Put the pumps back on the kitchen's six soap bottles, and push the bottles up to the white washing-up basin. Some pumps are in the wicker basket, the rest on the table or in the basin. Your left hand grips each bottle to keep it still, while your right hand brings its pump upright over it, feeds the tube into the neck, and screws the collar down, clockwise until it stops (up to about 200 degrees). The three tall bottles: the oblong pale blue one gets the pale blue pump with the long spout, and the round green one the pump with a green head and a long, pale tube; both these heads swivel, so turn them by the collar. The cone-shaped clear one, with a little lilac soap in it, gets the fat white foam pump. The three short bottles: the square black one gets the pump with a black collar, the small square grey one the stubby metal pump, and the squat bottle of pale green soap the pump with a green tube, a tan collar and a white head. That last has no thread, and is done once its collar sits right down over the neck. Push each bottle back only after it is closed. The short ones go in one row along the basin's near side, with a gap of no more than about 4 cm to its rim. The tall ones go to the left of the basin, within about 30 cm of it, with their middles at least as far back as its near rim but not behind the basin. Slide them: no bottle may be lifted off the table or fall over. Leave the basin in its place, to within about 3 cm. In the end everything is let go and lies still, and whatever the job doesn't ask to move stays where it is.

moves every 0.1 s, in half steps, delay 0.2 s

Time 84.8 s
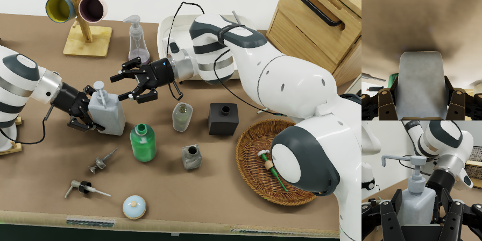C558 R462668377410510457456493589068e572613309 L454703371576563484520500598062e409587288

R502460482520488449500
R504466486519488448500
R505470489519488448500
R504472493518490450500
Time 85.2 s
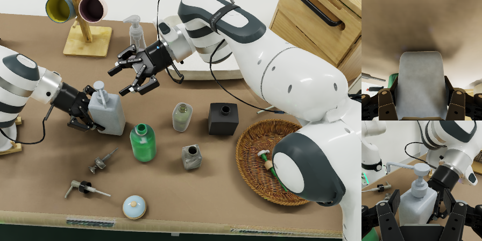C558 R462663376419538454448492585069e570609304 L454703371576563484520500598062e409587288

R504480493512494463500
R504482493510494466500
R506486494508492465500
R508488495505492465500
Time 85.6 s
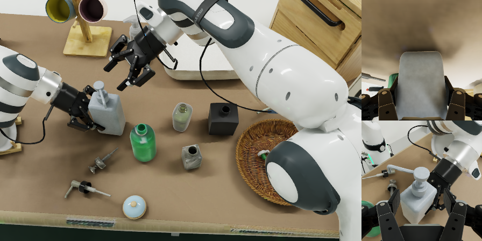C558 R461659377431559457443492582069e567608302 L454703371576563484520500598062e409587288

R506488494506492464500
R505490496507492462500
R505496496502494471500
R506500494497496482500
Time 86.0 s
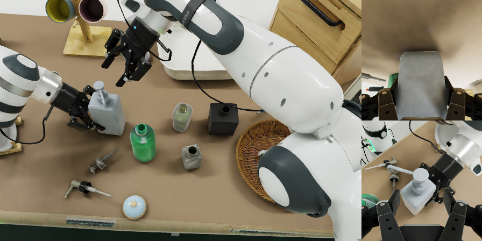C558 R461657377443572461439495579069e563610302 L454703371576563484520500598062e409587288

R508506495493498489500
R513510494491500492500
R515508491491500492500
R516504486489500491500
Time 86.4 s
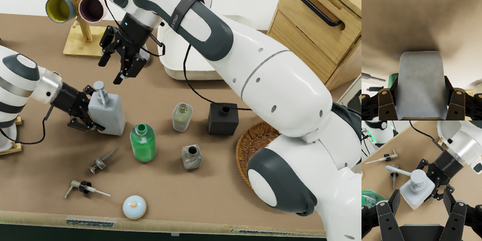C558 R460656378447576463438495578069e561614303 L454703371576563484520500598062e409587288

R515500488493500493500
R510500492493500496500
R505500496
hold
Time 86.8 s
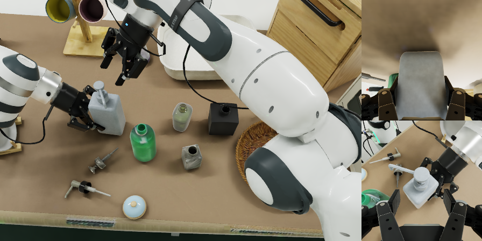C558 R462657377450577460438500578069e561616304 L454703371576563484520500598062e409587288

hold
hold
hold
hold
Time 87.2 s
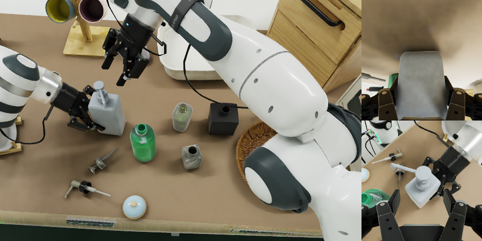C558 R462657377450577459438501578069e560616305 L454703371576563484520500598062e409587288

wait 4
R486516489501500503490
R475532480501500503490
R476534482502500501492
R472542480
R474540481
